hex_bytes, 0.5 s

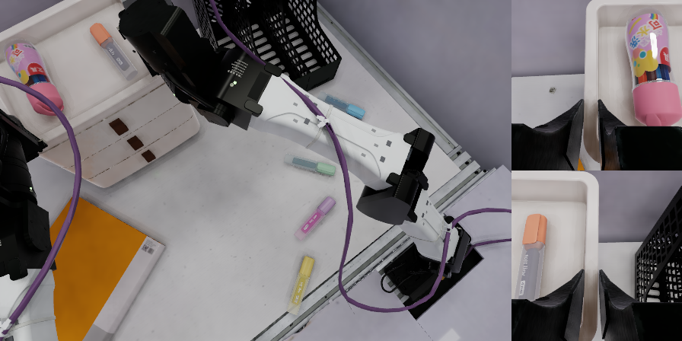R -176 457 360, -54 28 80, 83 -1 56, 14. L -385 459 206, -53 28 80, 83 0 55, 14. Camera 753, -1 96 27, 100 1 0

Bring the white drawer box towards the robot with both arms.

7B289470B82E7DD7EDFFF79F8876DB8437C37EEFFF
